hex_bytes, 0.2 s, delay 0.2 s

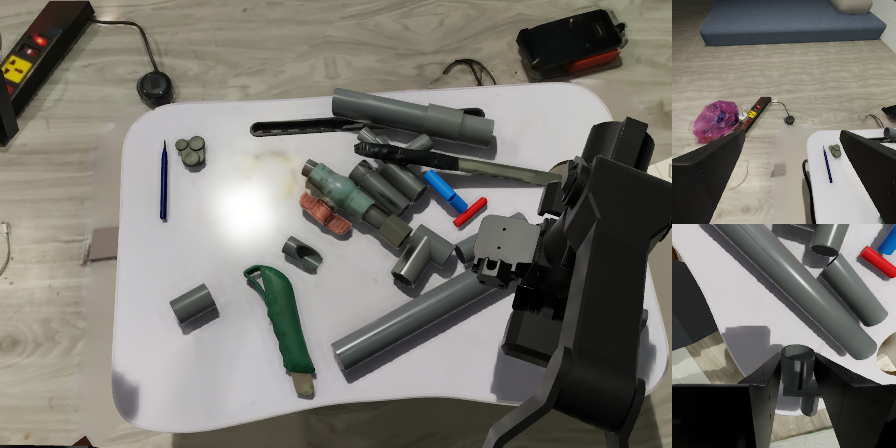R 217 755 198, 0 100 -3, 33 3 94, 24. L -348 539 333, 0 61 79, 100 -1 1, 86. Camera 840, 0 94 34, 100 0 0

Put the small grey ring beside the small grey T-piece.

7D3816923804803822FFF800800800800800800000
